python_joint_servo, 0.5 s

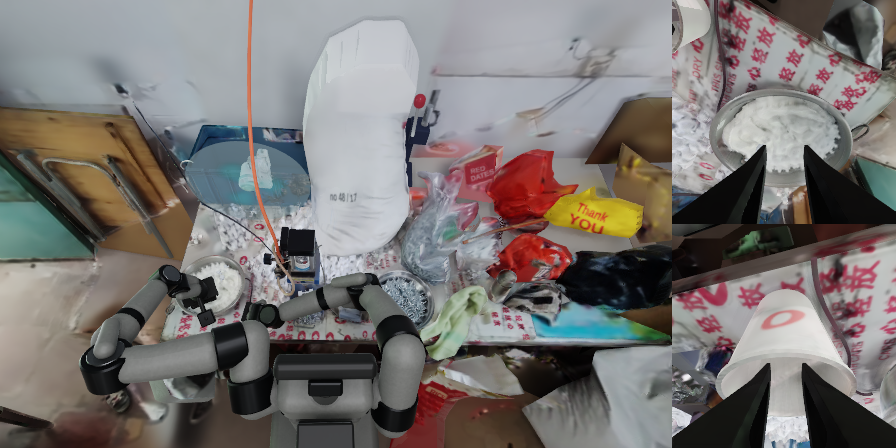R joints -55 -14 -99 -85 -43 29 -76, 298 207 66, 27 -7 -96, 25 97 -1, 25. L joints -32 104 -43 -120 -46 -43 -36, 318 380 173, 11 0 -99, -41 91 -4, 30. Camera -156 1 1302, 56 -3 -83, -2 -100 3
right.servo_j([-0.967, -0.244, -1.730, -1.475, -0.746, 0.509, -1.327])
right.gripper.move(0.025)
left.servo_j([-0.563, 1.814, -0.746, -2.096, -0.800, -0.752, -0.634])
left.gripper.move(0.030)

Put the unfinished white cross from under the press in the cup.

right.servo_j([-1.122, -0.137, -1.732, -1.733, -0.773, 0.565, -1.359])
right.gripper.move(0.034)
left.gripper.move(0.032)
